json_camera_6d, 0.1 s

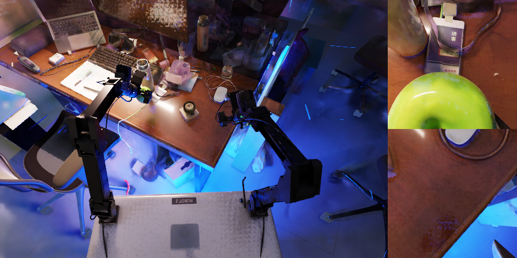R 170 -59 923, -16 -7 99, 96 -24 14, 87. L -248 -169 1027, 27 -1 96, 89 38 -25, 79. Camera 886, 0 -54 -84
{"right": {"position": [0.170, -0.059, 0.923], "rotation": [-0.226, -0.969, -0.101, 0.961, -0.239, 0.139], "gripper": 0.087}, "left": {"position": [-0.248, -0.169, 1.027], "rotation": [0.361, -0.926, -0.110, 0.891, 0.377, -0.251], "gripper": 0.079}}

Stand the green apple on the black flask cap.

{"right": {"position": [0.170, -0.059, 0.923], "rotation": [-0.227, -0.969, -0.101, 0.961, -0.239, 0.140], "gripper": 0.087}, "left": {"position": [-0.217, -0.168, 1.011], "rotation": [0.367, -0.920, -0.141, 0.884, 0.392, -0.256], "gripper": 0.062}}
